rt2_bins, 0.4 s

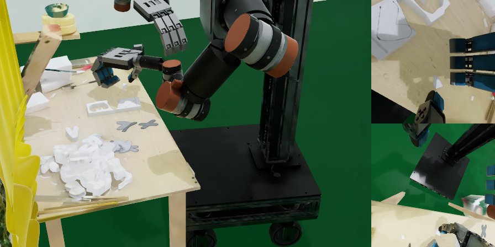R 281 -170 148, -5 -13 -99, -9 -99 13, 140, tips -101 -33 150, -163 -199 128, -133 -217 126, -103 -234 125. L 468 -38 32, 0 3 -100, 99 -11 0, 26, tips -100 68 134, -94 106 130, -67 121 128, -38 131 120. Base. Camera 468 1851 1107, -11 -82 -56, -99 13 0

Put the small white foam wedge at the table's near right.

0 128 128 128 128 128 128 1 128 128 128 128 128 128 128 128 128 128 128 128 128 129 141 129 128 128 150 127 122 131 118 144 136 119 144 136 120 144 138 128 128 128
